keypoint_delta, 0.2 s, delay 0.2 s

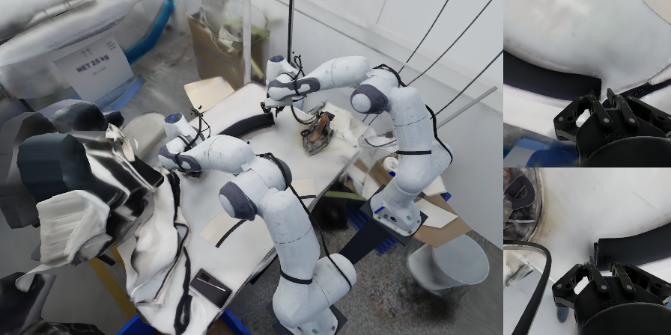R 113 1053 1058, 2 100 -2, -99 1 -12, 36. L -292 1055 700, 0 100 -1, -29 0 -96, 35. Camera 1139, 0 83 56, 100 0 0

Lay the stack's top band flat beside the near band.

R497511506494501505503500506 L498511506501500506498500498
